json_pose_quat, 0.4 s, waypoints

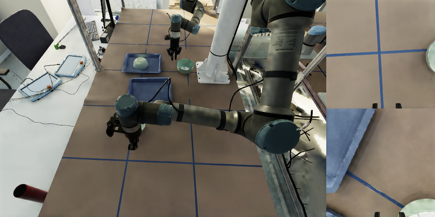R 331 -43 111, 0 30 -95, -86 -49 -15, 30. L 525 790 249, 3 0 -100, -6 -100 0, 29. Camera 382 1126 999, 2 -59 -81, -100 -3 0
{"right": {"position": [0.331, -0.043, 0.111], "rotation": [0.132, -0.860, 0.487, 0.074], "gripper": 0.030}, "left": {"position": [0.525, 0.790, 0.249], "rotation": [0.002, 0.999, -0.029, 0.013], "gripper": 0.029}}

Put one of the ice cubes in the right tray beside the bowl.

{"right": {"position": [0.240, -0.038, 0.112], "rotation": [0.161, -0.821, 0.461, 0.296]}, "left": {"gripper": 0.030}}
